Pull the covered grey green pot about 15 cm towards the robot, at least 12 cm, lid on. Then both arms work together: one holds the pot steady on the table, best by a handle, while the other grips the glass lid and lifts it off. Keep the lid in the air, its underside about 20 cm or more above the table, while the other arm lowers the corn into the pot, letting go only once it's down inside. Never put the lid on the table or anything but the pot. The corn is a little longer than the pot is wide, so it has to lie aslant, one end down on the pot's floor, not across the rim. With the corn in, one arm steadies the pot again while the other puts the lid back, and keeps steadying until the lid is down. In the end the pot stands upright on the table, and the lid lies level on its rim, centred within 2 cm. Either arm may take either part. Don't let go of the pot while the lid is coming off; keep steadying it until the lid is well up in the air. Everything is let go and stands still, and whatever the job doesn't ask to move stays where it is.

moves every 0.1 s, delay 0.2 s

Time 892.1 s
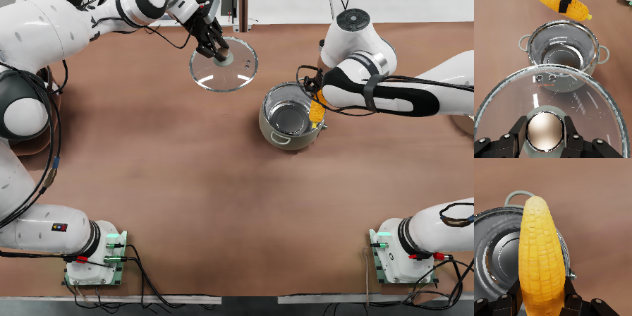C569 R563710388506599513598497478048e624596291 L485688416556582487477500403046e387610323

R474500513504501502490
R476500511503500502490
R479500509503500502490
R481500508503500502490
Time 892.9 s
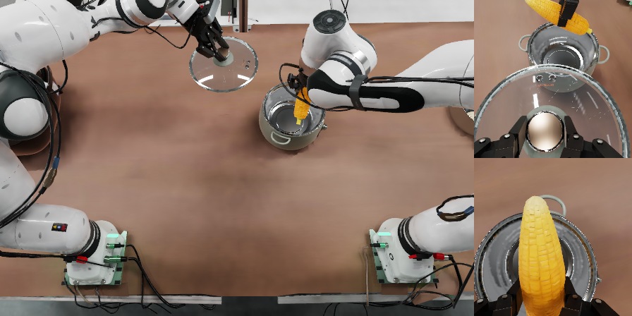C569 R553710392506598516597498476048e622597298 L485688416556582487477500403046e387610323

R488500506
R491500505
R494500504
R495500503
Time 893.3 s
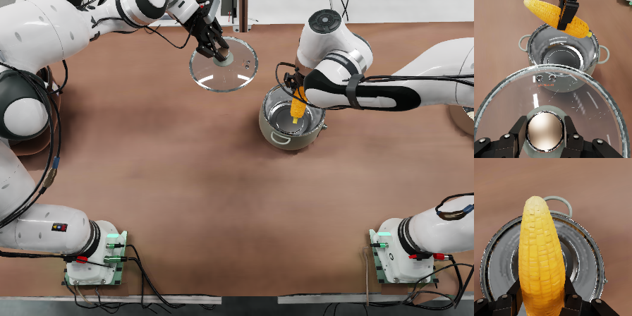C569 R550710393506598517597499476048e621598300 L485688416556582487477500403046e387610323

R496500502
R497500502
R498500501
hold
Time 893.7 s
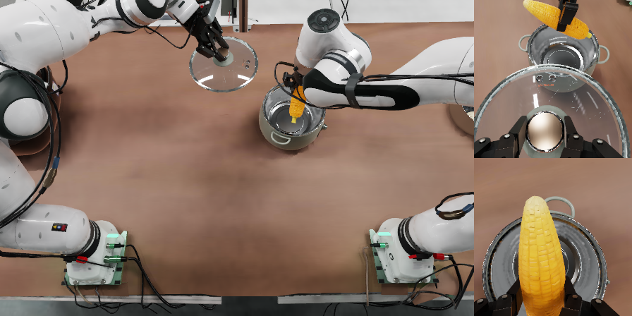C569 R549710393505598517597499476048e621598300 L485688416556582487477500403046e387610323

hold
hold
hold
R499515499503500499490
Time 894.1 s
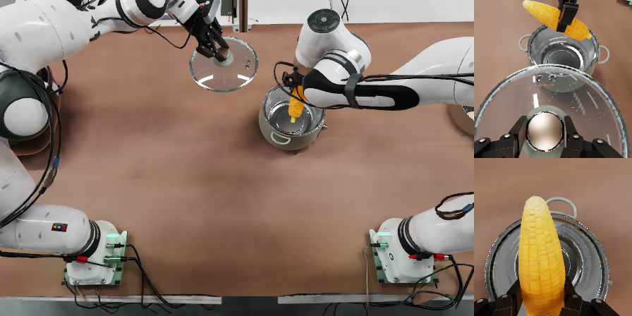C569 R549710394504598517597500477048e621598300 L485688416556582487477500403046e387610323

R497530497505500499490
R497544495504500499490
R499552493
R502551495
R504546498
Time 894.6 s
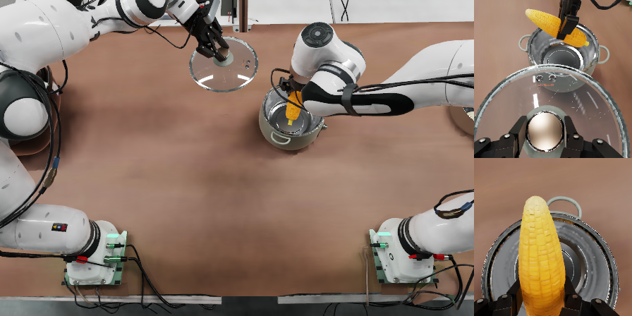C569 R547718394505597522597500477048e620600303 L485688416556582487477500403046e387610323

R504531500
R504524499
R504518499499501500490
R504517498498501501490
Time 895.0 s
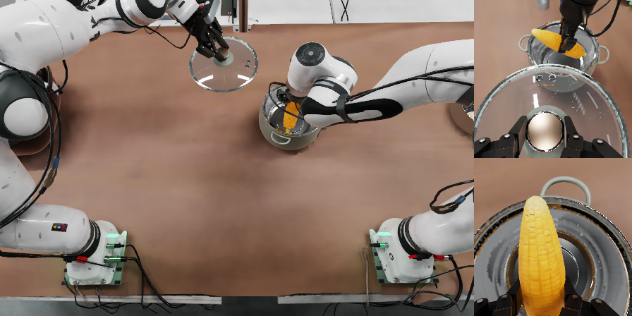C569 R547731393505598521597500477048e618603311 L485688416556582487477500403046e387610323

R504517499497500501490
R504514499
R503513499497500501490
R503510499497500501490
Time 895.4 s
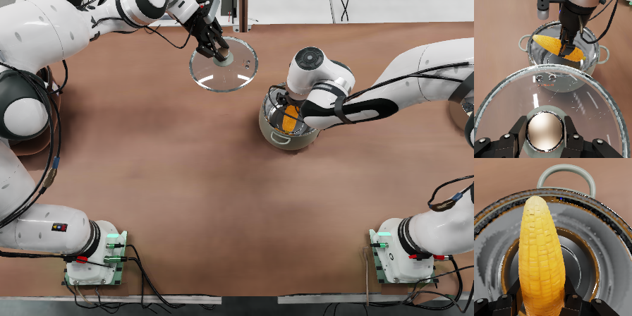C569 R547737393505598519597500476048e617605314 L485688416556582487477500403046e387610323

R502509500496500501490
R502508500496500501490
R501510499495499501490
R501511498494499501490
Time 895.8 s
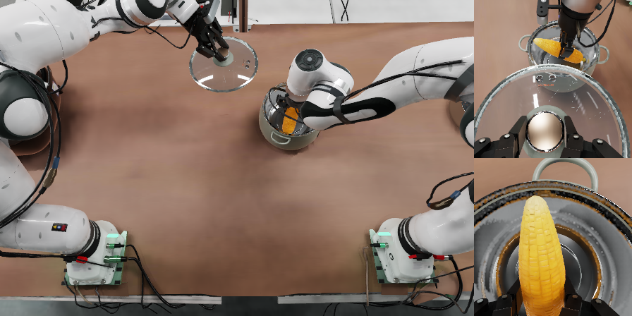C569 R548740393504598518597500475048e617606316 L485688416556582487477500403046e387610323

R501510496494499501490
R502508495495499501490
R502506494495499501490
R502505494495499501490
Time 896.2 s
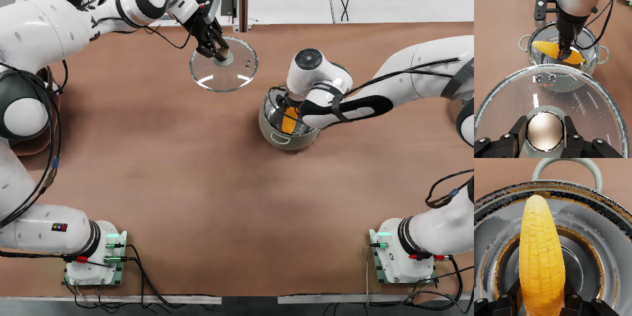C569 R548742394504599516597500476048e616607318 L485688416556582487477500403046e387610323

R501505493495499501490
R501505493496499501524
R501504493496499501524
R501504493497499500524
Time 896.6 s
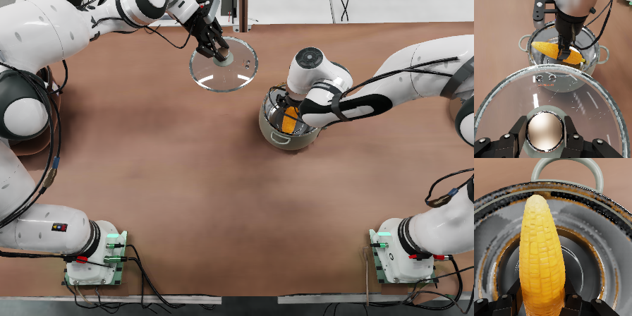C569 R548742394503599515597500476048e616608319 L485688416556582487477500403046e387610323

R501502494498499500517
R503498498500500499505
R504495501
R504494503
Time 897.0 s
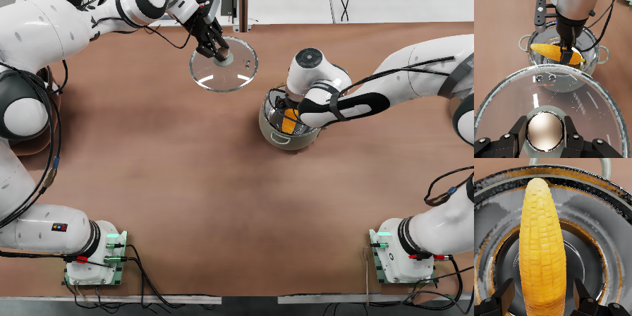C569 R547745391503599511597500476072e616608320 L485688416556582487477500403046e387610323

R504494503
R503494502
R502495501
R501496501
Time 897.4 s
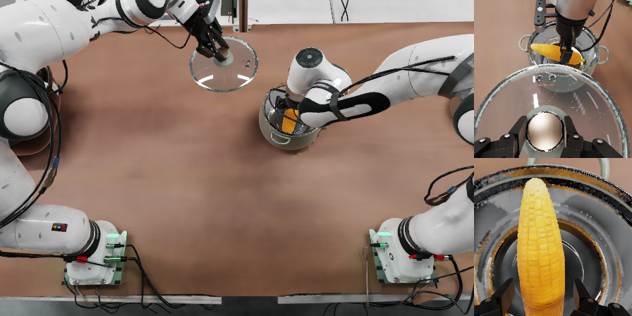C569 R548745392503599511597500476072e617608320 L485688416556582487477500403046e387610323

R501498500
hold
hold
hold
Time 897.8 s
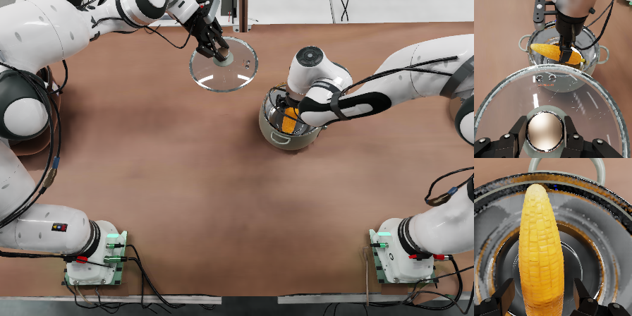C569 R548743392503599512597500476072e617608319 L485688416556582487477500403046e387610323

hold
hold
hold
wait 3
R499479498
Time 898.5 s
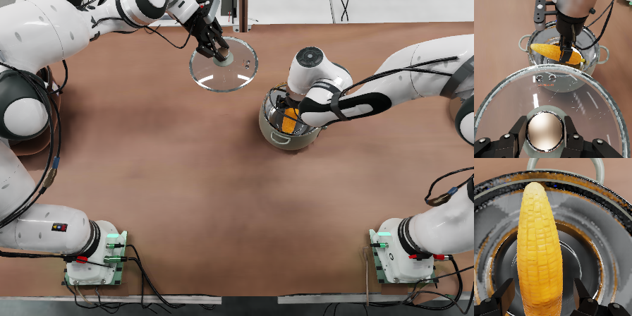C569 R548743392504599512597499477072e617607318 L485688416556582487477500403046e387610323

R498458495
R499439496
R500428497498500501500
R507432512492501503510
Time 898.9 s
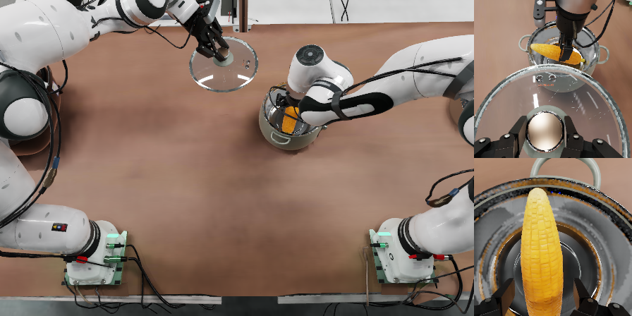C569 R548736392504599513597499476072e618605315 L485688416556582487477500403046e387610323

R512442526487502506510
R515464539482504508512
R514483547479504510500
R505499539482503509500
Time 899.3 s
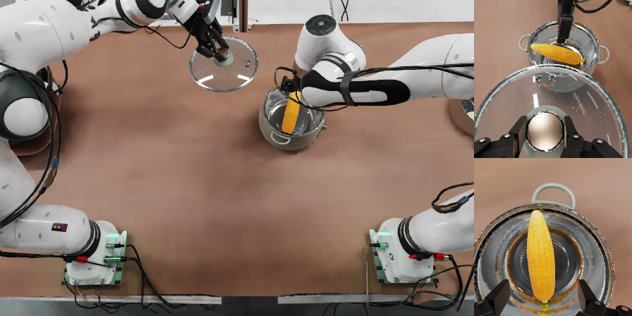C569 R553716395504600506596498472082e621602309 L485688416556582487477500403046e387610323

R500509540480503511500
R498514540479503511500
R494511533482502510500
R497509539482503511500
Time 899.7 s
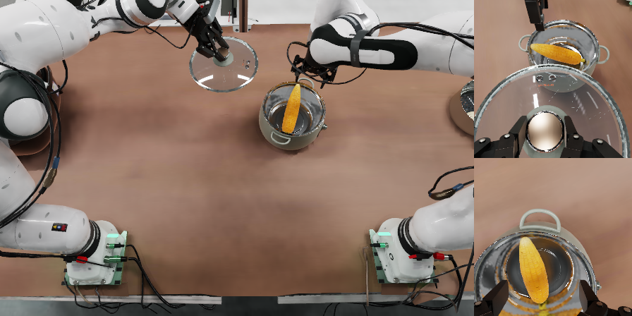C569 R559714405499600492595498468084e623605317 L485688416556582487477500403046e387610323

R499508541480503512500
R497506534483502511500
R498507536484502512505
R497508534485503511505
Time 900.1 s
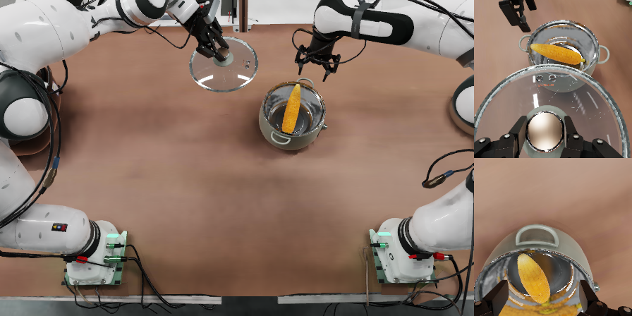C569 R563716413494597476593497464084e624615330 L485688416556582487477500403046e387610323

R497507532485502511500
R496507528488502510500
R494511524489501510500
R492514519491501509500
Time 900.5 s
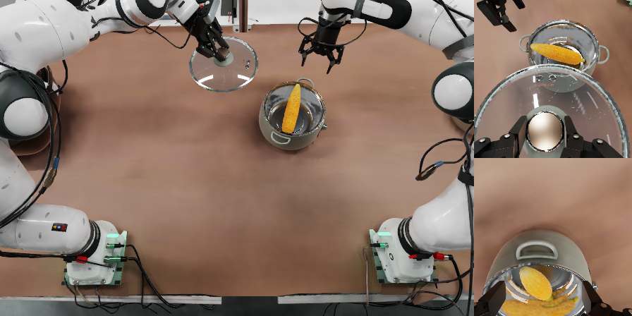C569 R566716421488592464592496460089e624627342 L485688416556582487477500403046e387610323

R491514515492500509500
R489514512493500508500
R489513510494500508500
R489513510494500507500
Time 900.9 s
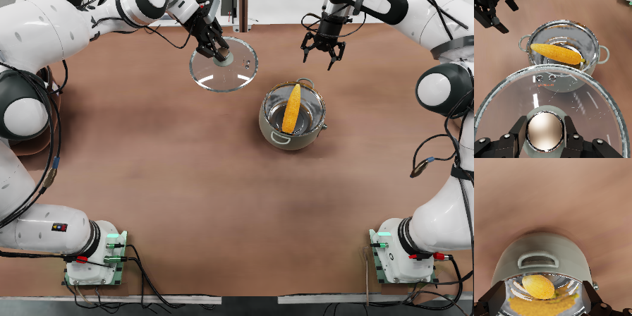C569 R568719426484589457591496458089e624638349 L485688416556582487477500403046e387610323

R490513509494500507500
R490511508495500507500
R490511507497500506500
R490509505498500505500
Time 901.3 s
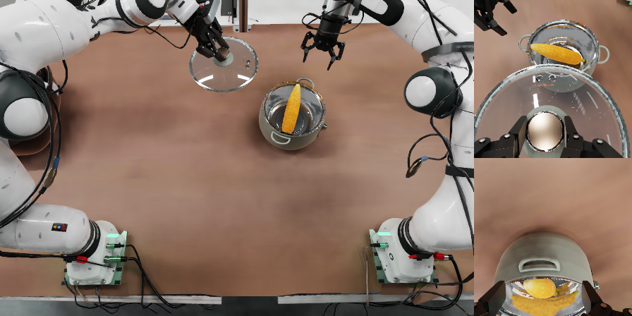C569 R568721427481586452591496458089e622647352 L485688416556582487477500403046e387610323

R490506503498499505500
R490504501498499504500
R490505501499499504500
R492506503500500504500
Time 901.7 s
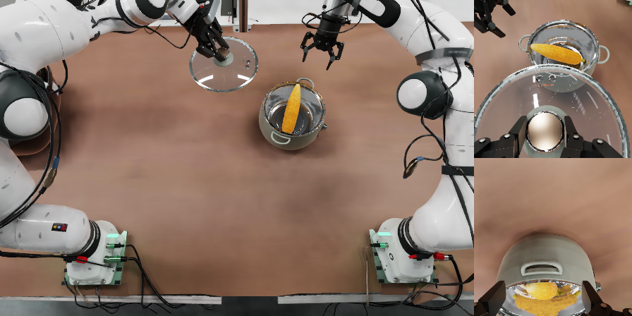C569 R567721428480584451590497457089e621653354 L485688416556582487477500403046e387610323

R496504503
R500501504e500505501
R501499504e500503501
R501498503e500502500
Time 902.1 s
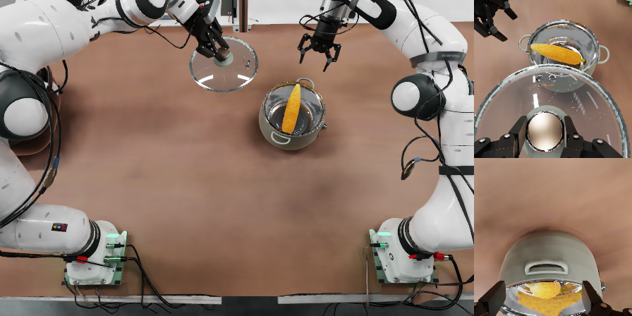C569 R565724428477583449591499458089e620655354 L485688416556582487477500403046e387610323

R500499502e499501500
Re499501500
Re499501500
Re499501500
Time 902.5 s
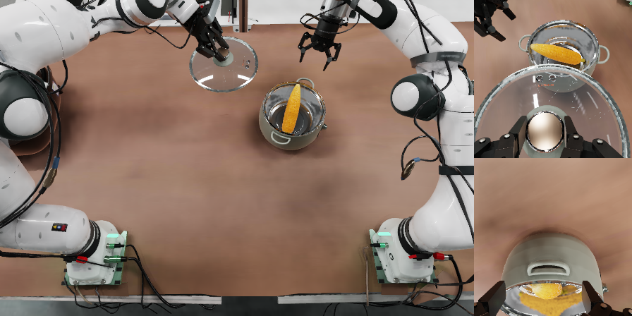C569 R565723429476583450590500457089e620655354 L485688416556582487477500403046e387610323

R500499498e499501500
R500499498e499501500
R500499498e499501500
R500499498e499501500
R500499497
R501500497
R501500498e499502500
Re499504501
R502500500e499505501
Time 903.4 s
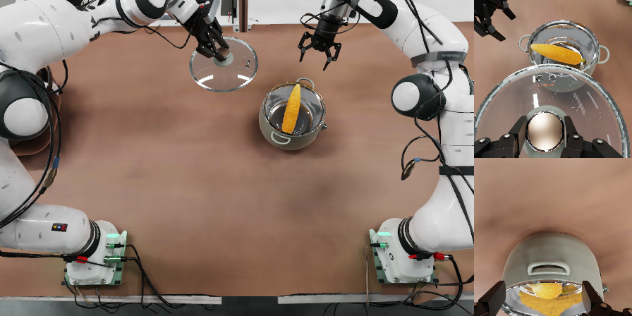C569 R565723429476584450591500458089e620655354 L485688416556582487477500403046e387610323

R502501501e499506501
R502501501e499506501
R502500501e499506501
Re499506501
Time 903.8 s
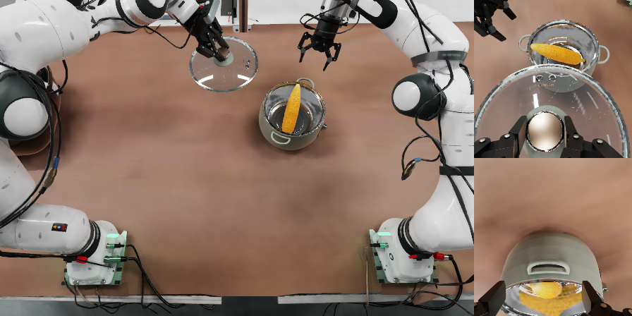C569 R565723429477584450591500458089e620654354 L485688416556582487477500403046e387610323

Re498506501
Re498506501
Re498506501
Re498506501
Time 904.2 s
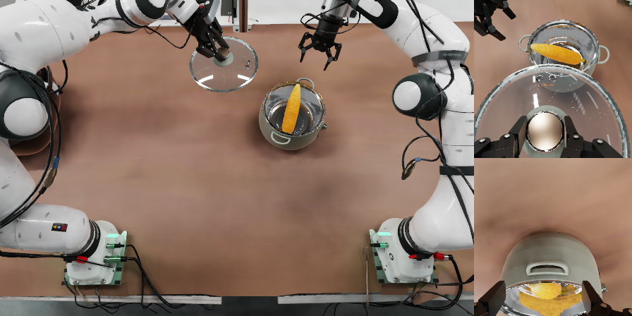C569 R565723429477584451591500458089e620654354 L485688416556582487477500403046e387610323

R498508496e502495499 L514502494
R496515492e504487497 L528504489
R495521488 L540507484
R497515488 L535507487
R497512487 L537509488
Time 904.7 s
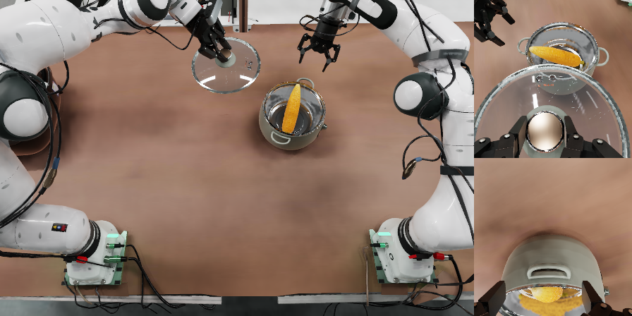C569 R564727428477584451590500457089e621652354 L490688413556581487475501403046e388610323

R498510487 L537510490
R497512488 L541512490
R498509490 L532510494
R498508490 L535510495
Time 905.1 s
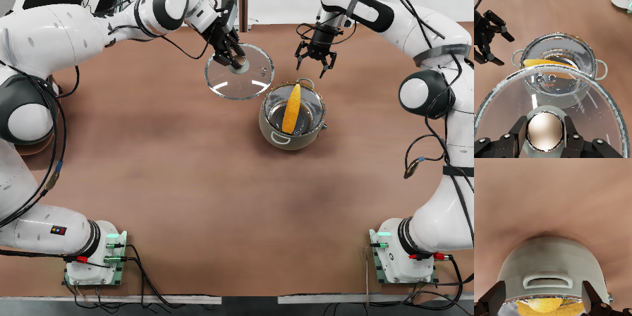C569 R563731426478584451590499457089e622649353 L500689408557581486475501403046e391610322

R497508491 L537510495500499503490
R496508491 L543510495500499503490
R497505493 L536509498
R497504494 L538510498
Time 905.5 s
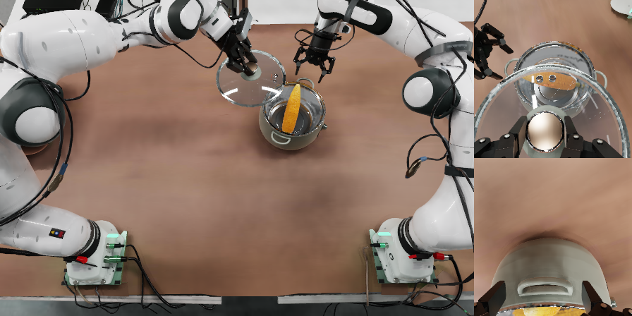C569 R563735423479584451590498457089e622647352 L510691403557581486475500403046e395612323

R497504495 L539511497
R497505495 L544511496
R497503496 L536509498
R497502497 L539510497
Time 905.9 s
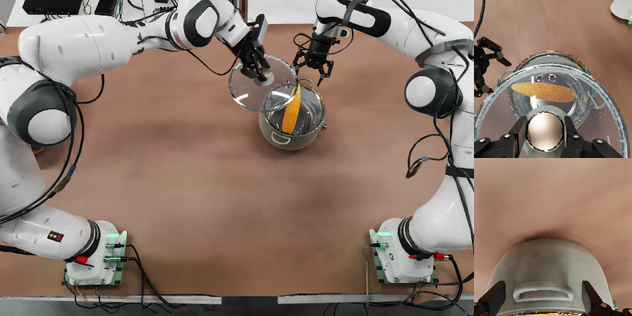C569 R562738421479584451591498458089e623645352 L521692399557581485475499403046e400615324

R497500498 L540511497501498502490
R497500498 L542511497501498502490
R497499499 L536510499502498502490
R498499499 L533511501502498502490
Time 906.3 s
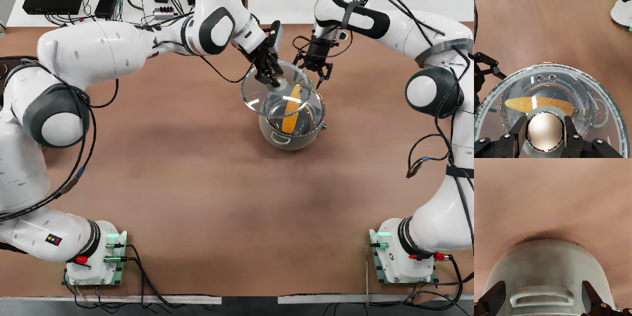C569 R562739420479584451591497458089e623645351 L533694394557581484475499403046e405619326

R498498500500500503500 L529510503502498503490
R498498500500500503500 L525510504502498503490
R498497501500500503500 L523509504502498503490
R498497501500500503500 L520509504502499503490
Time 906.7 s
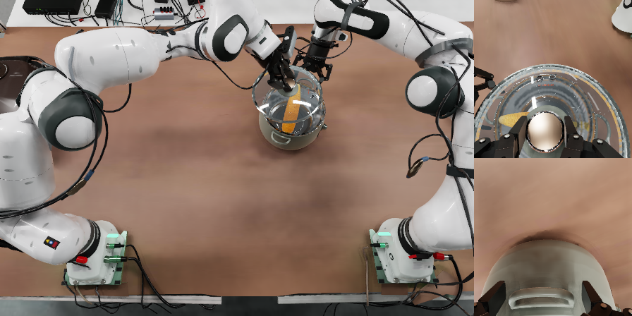C569 R561740419479584451591497458089e623644351 L541695391557580484475499403046e410623326

R498497501500500503500 L517509505502499503490
R498498501500500503500 L515509506502498503490
R498498501500500503500 L513509505502498503490
L513509505502498504490
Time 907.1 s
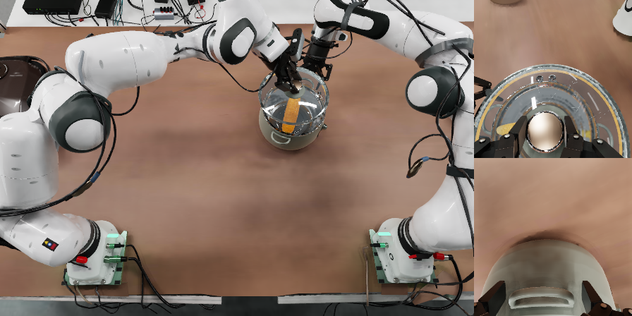C569 R561740419479584451591498458089e623644351 L545696390558580484475499403046e413625327

R500500500 L513508504502499503490
L511508505502499503490
L508508506502499503490
L505508507502498504490
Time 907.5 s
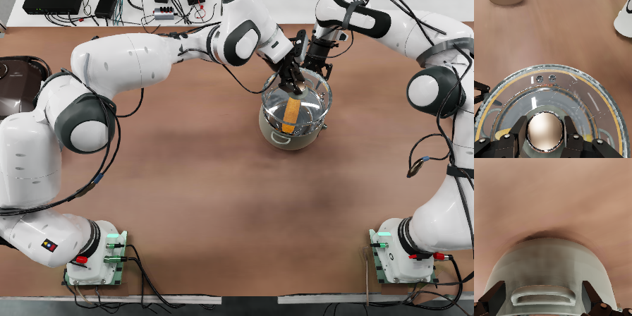C569 R561739420477584450591500458089e623644351 L548696389558580484475499403046e414627327

L504507507502498504490
L504507507502499504490
L504507506502499504490
L504506504501499503490
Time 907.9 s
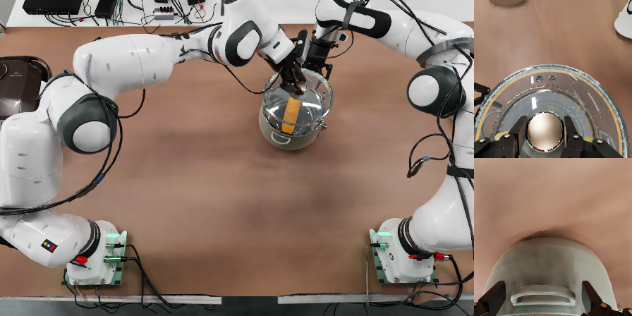C569 R561739419477584450591500458089e623644351 L549696389558580485476499403046e415628327

L503504502
L501502502
hold
L497498501
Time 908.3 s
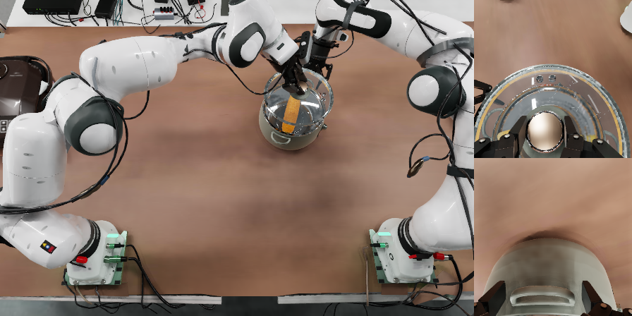C569 R561739419477584450591500458089e623644351 L550698390556582487477500403046e417630327

L497498500
L498499499
L498500498
L498500498
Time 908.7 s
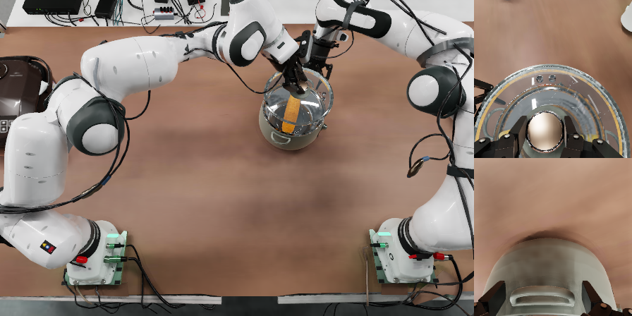C569 R561740419477584450591500458089e623644351 L550698391556582487477500403046e417631327

L498500498
L498500498
L498500498
L498500498
L498500498
L498499498
L498499498
L498498499
L498498499
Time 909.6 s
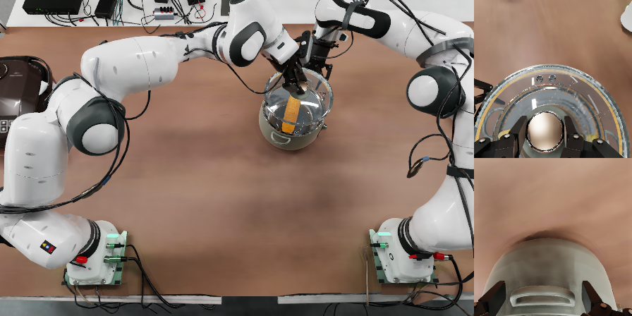C569 R561740419477584451591500458089e623644351 L550699391555582486477500403046e417631327

L499498499
L499498499
hold
hold
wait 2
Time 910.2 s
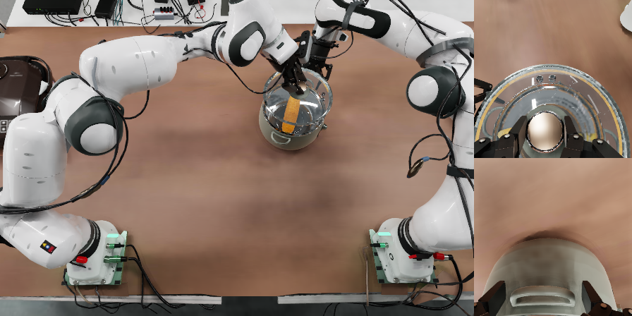C569 R561740419477584451591500458089e623644351 L549698391555582487477500403046e417630327

hold
hold
R499500500499500500460 L501501501
R499500500499500500460 L501502501
R499500500500500500460 L501504501
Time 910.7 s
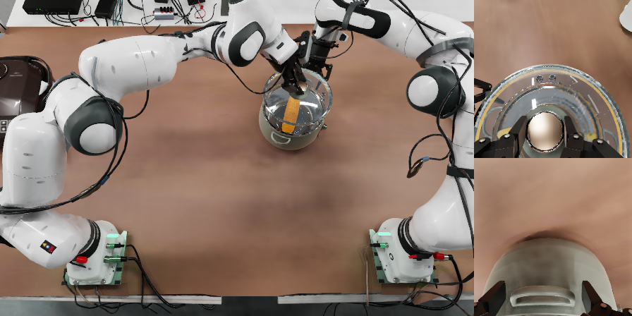C569 R561740419477584451591500458089e623644351 L549698390555582486477500403046e417630327

R500500500499500500460 L502505501
R500500500499500500460 L502515501
R500500500499500500460 L503524501
L503532502
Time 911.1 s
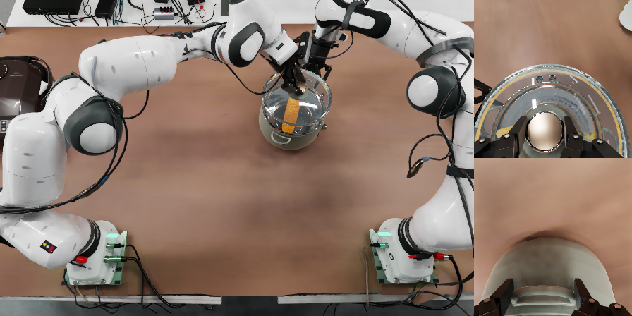C569 R561740419477584451591500458074e623644351 L549699390555582486477499403046e417630327

L504537502
L505535504
L506532504
L506522505501502498490
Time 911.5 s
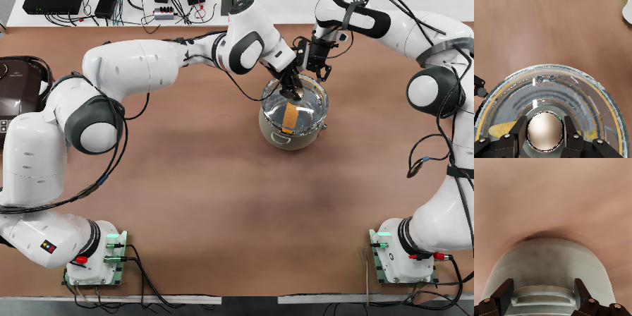C569 R561740419477584451591500458074e623644351 L548707389554583486478498402046e417630328

L506517505501502498490
L506514505501502498490
L506512505502502497490
L506512505502502497490
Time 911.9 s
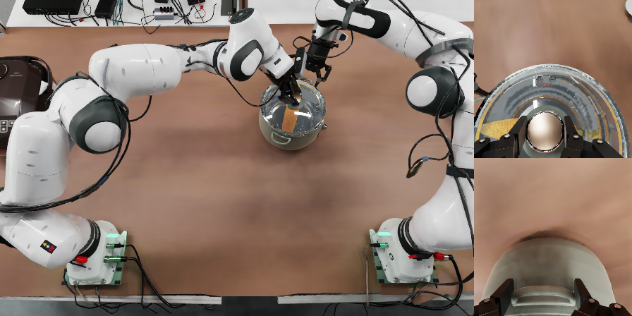C569 R561740419477583450591500458074e623644351 L548713389554583486478498403046e417632329

L506511505501502498490
L506509504
L507508504
L507508504
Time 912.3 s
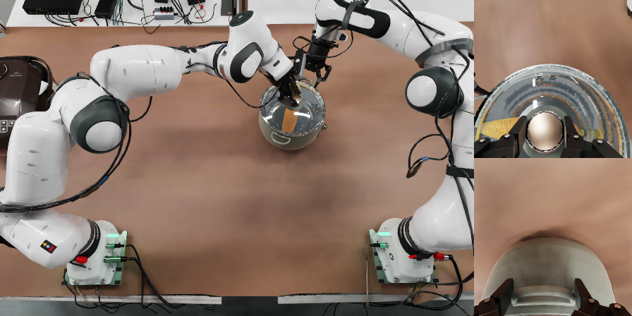C569 R561740419477583450591500458074e623645351 L548715389554583486478499403046e417633329

L507508505501501498490
L507509505501501498490
L507509505501501497490
L507509504501502498490
